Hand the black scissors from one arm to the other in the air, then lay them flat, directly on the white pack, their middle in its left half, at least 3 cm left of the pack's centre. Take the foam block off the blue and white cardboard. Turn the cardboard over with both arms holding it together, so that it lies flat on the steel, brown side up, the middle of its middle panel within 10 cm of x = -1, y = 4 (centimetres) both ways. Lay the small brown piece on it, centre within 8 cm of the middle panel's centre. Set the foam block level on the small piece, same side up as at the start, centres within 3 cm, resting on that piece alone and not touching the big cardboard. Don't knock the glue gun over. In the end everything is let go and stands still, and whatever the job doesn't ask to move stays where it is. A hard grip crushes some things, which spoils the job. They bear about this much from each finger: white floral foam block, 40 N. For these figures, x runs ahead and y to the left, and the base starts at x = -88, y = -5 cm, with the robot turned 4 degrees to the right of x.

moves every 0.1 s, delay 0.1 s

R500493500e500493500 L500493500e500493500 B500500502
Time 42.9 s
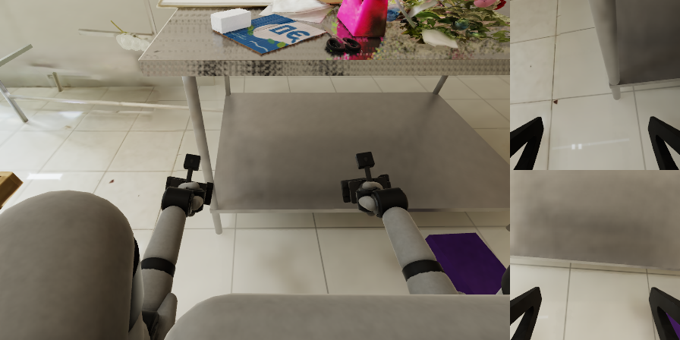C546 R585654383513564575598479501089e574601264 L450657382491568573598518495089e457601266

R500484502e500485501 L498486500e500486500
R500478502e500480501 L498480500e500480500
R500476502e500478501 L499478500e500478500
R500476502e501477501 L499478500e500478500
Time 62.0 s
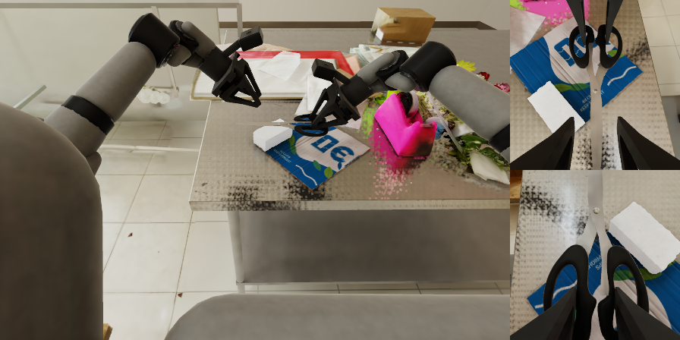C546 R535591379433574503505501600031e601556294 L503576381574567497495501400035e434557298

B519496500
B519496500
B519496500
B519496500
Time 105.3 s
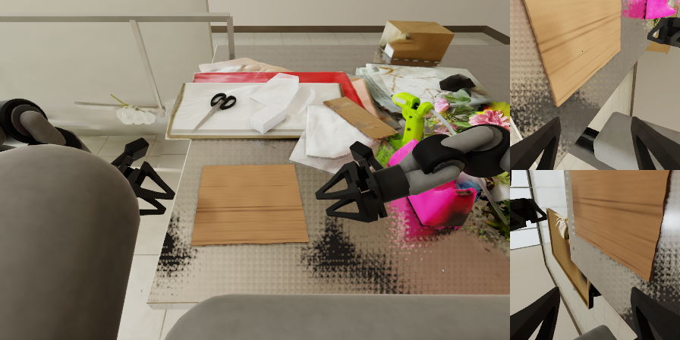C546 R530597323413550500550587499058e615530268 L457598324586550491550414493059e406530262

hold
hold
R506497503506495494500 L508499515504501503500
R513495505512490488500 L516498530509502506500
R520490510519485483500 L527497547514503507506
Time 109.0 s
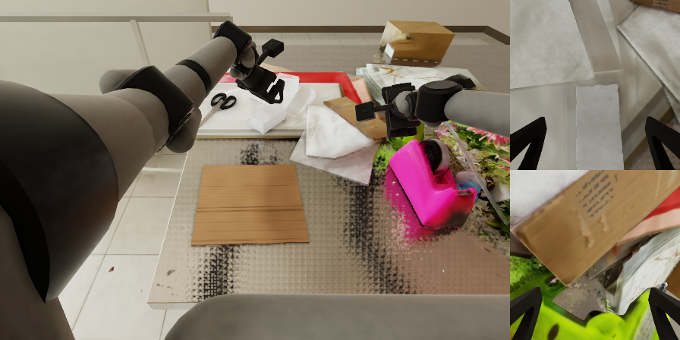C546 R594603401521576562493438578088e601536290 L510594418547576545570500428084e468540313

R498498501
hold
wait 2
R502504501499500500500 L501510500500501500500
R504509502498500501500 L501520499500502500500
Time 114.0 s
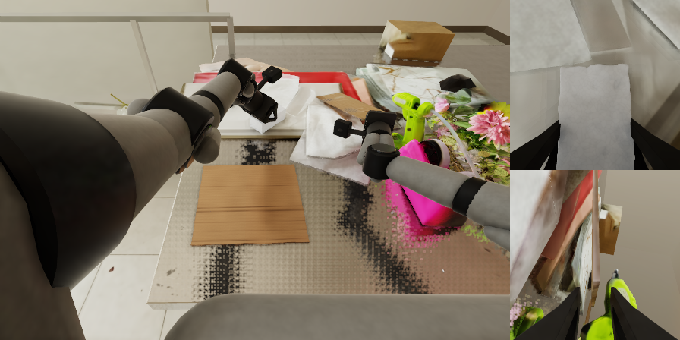C546 R585604404535515593494402519018e595567288 L510612418548576544567500426049e474547314

R501499499500500500488
R502495501500500499492
R502495501500500499492
R503495501500501499492
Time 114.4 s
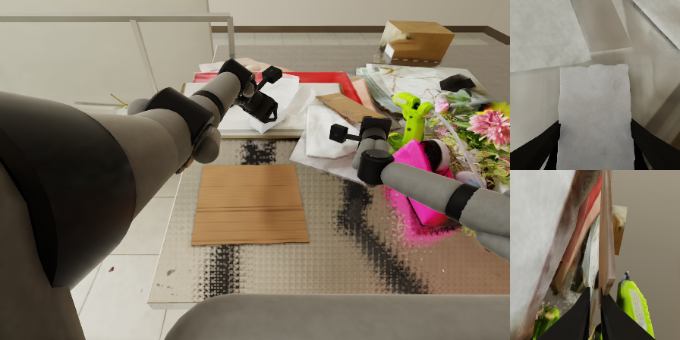C546 R584606403535516592495402519008e594569288 L510612418548576544567500426049e474547314

R503497500
hold
R502499500
hold
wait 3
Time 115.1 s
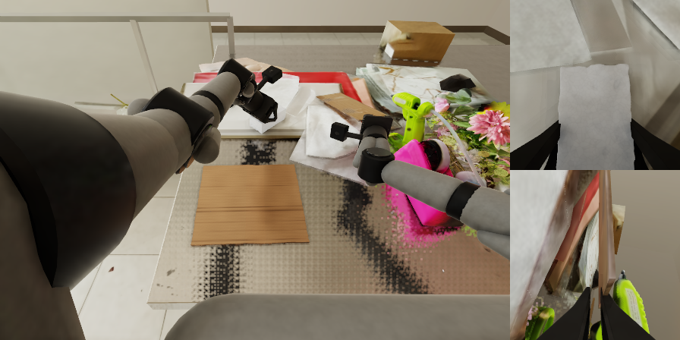C546 R584605403535516592494402519008e595568288 L510612418548576544567500426049e473546314

hold
R499489500502500501492 L500486500
R498478499503500502492 L500474500
R495470497504499503492 L490466497
R495467497504498503492e511499490 L482457497502500501500
R487475490503492503492e516501483 L466465488501502502500
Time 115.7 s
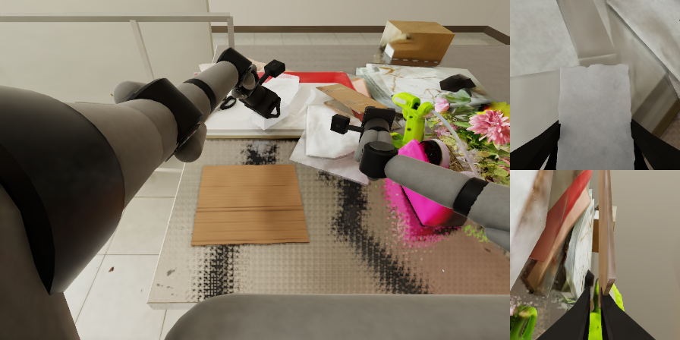C546 R582596403534513593496401515008e597566286 L512605415550576541566497425049e467543313

R480484483502487501492 L454475480501503502500
R469504474498480500492 L444485472501503502500e431499476
R464507470498476499492 L438492467500504502500e434498470
R460505468499473499492e523490472 L438495463499504501500
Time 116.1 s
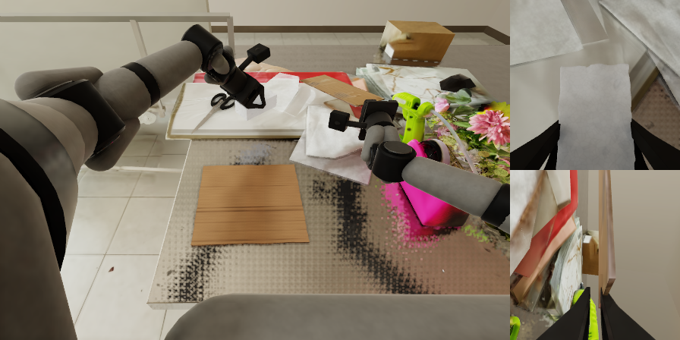C546 R572589397513511599495401511008e604564280 L498593406552576539560500420049e446540306

R461505467499472499492e520491474 L440494463499505501500
R461508466498473498492 L443491463500506501500
R461508466498473498492 L445490463500506501500
R458504467499472499492 L448492465500505501500
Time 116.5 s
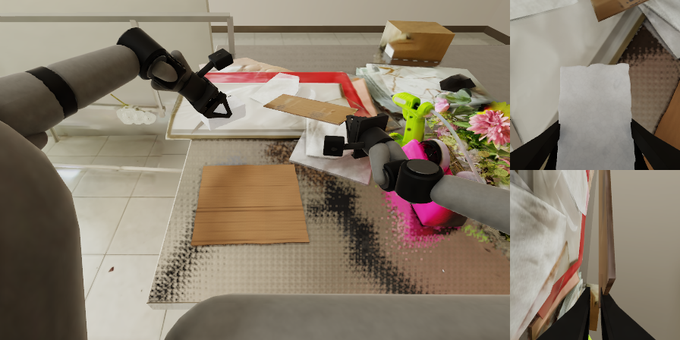C546 R557591386479513597490401511008e611560271 L479591394555576535553500415049e427536295

R458502467499472499492e506496490 L451493467500504501500
R458500467500472499492e504501493 L463494474500504500500e480489471
R458503466499473499492 L472495480e486493478
R459509466497474499492 L485498490
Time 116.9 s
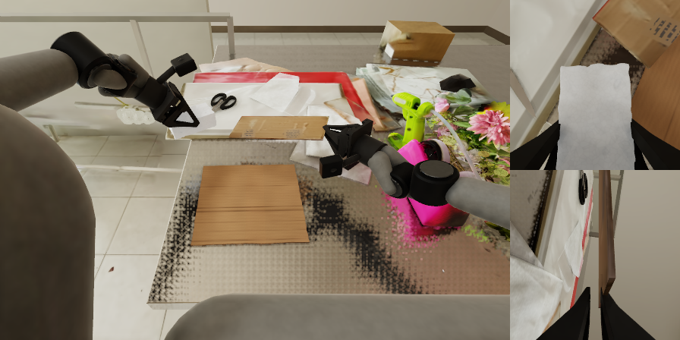C546 R537591372439514578484401505008e613557269 L460589380557576530547500412049e416529281

R462507470498475499492 L495498496
R468506478500480500492e493517504 L499498500
R473507482500484500492e492521503 L500497500
R485517489499491499492 L500498500
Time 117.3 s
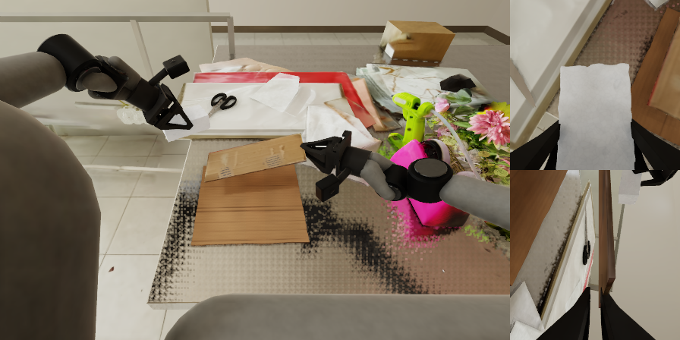C546 R524594361419517555480402501008e612560270 L458589378557577530547500412049e415529278

R492524493499495498492 L500497500
R497521497500499498492 L500498500
R497517497
R497509497499499501514e496514495
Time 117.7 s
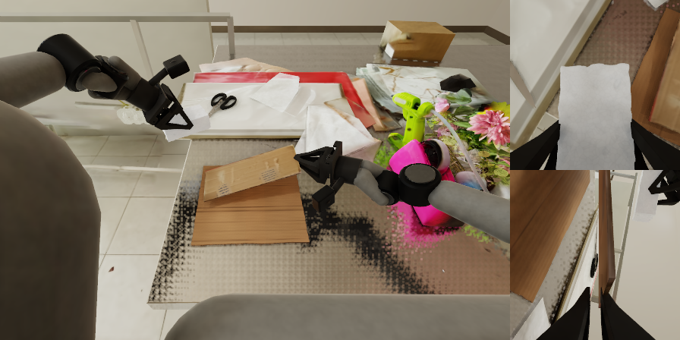C546 R521602359417521551475403500008e610565271 L458589378557576530546500411049e415529278

R498502498499499501514e497511496
R498499498500499501512
R496499496
R496498497
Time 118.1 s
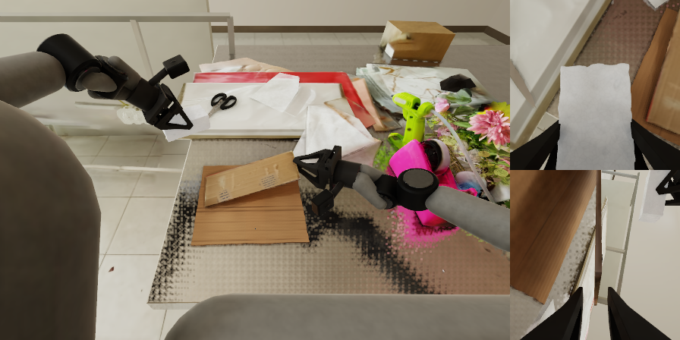C546 R522605359417521551475403500020e609568269 L458589378557576530546500411049e415529278

R497498498
R498498498
R497502499497500496515
R495506500495500491515
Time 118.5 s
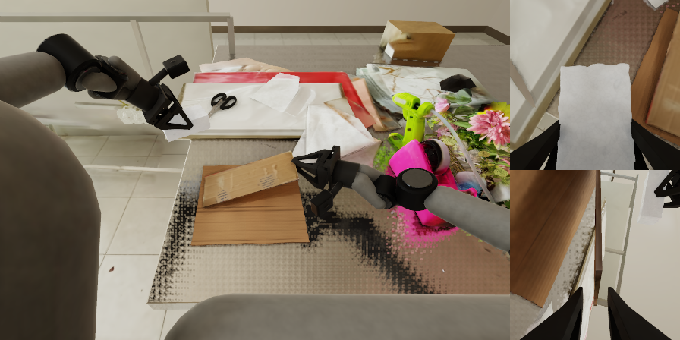C546 R521605359416522550475403500023e609568270 L458589378557576530546500411049e415529278

R495511501494500487520
R498510504495500487513
R502509504495500489511
R504508503495500491505
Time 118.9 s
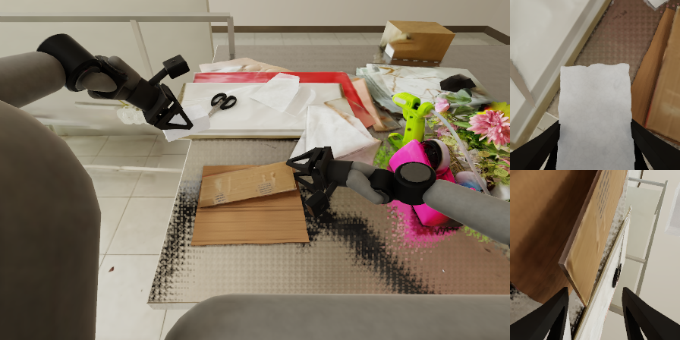C546 R519610359421539547460409507045e609567271 L458589378557576530546500411049e415529278

R509506503496500494500
R514506502497501496500
R518500502498501498500
R520495502498501498500
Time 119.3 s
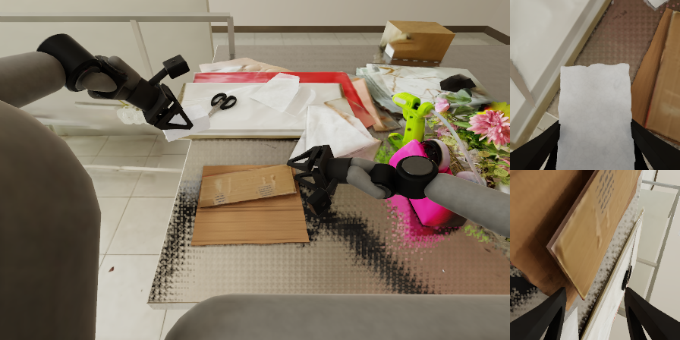C546 R521611359423545545455411511048e609564272 L458589378557576530546500411049e415529278

R522481504497502498500
R521471504496503499500
R524464499496502498500
R529462495496502497500
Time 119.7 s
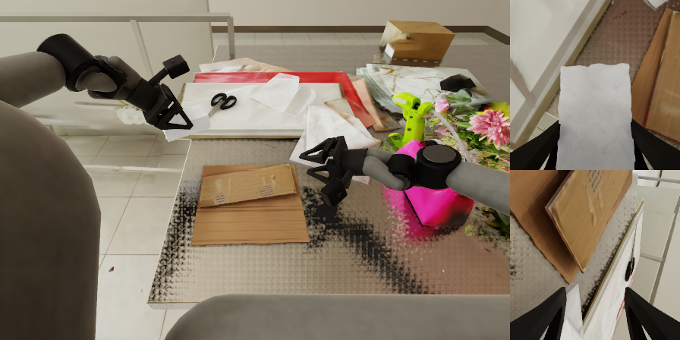C546 R528604359424547544455412517048e613555271 L458589378557576530546500411049e415529278

R539465487495502496500
R546467483495501496500
R550470479496501496500
R550469480497501496500
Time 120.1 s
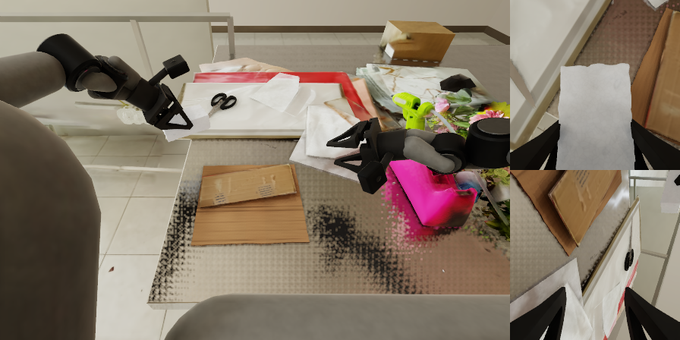C546 R542591353426553541453415524048e618537264 L458589378557576530546500411049e415529278

R543472481497501497500
R538475485498501497500
R522485492
R509493498
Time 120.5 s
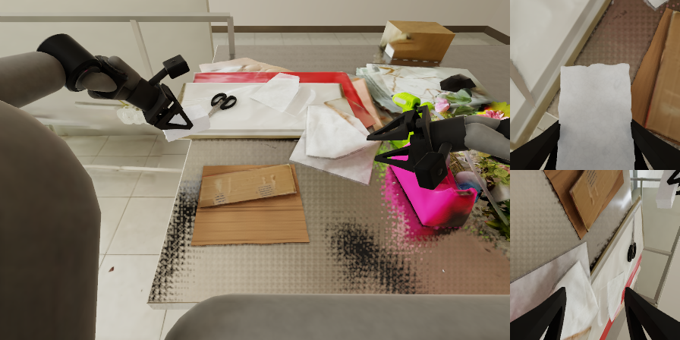C546 R557581346428557539450418527048e618520256 L458589378557576530546500411049e415529278

R502497501
R501498501
R501498501
R501498501
R501498501
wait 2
L513503491500503500500
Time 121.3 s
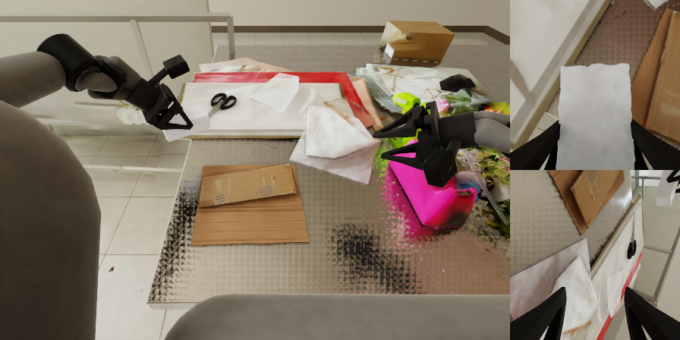C546 R558580346428557539449418526048e618518255 L458589378557576530546500411049e415529278

L527507482500506500500
L541512474500508500500
L545513471500508500500
L547515468499509500500
